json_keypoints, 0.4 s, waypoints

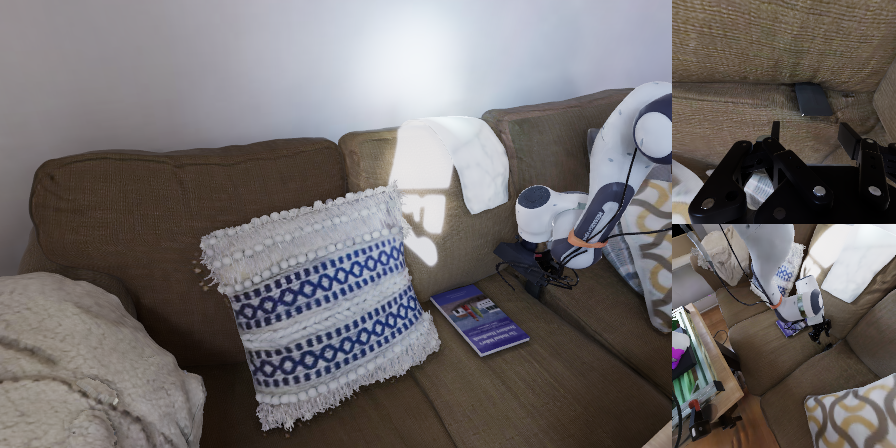R 563 -299 71, 1 -50 -87, 100 0 1, 67. Camera 73 728 863, 69 -44 -57, -51 -86 6
{"arm": {"points": [562.2, -239.6, 175.6, 519.4, -298.9, 71.0, 606.1, -299.3, 71.8]}}

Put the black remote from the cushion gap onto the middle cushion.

{"arm": {"points": [582.7, -243.3, 85.4, 539.8, -328.7, 0.9, 626.7, -328.2, 1.0]}}
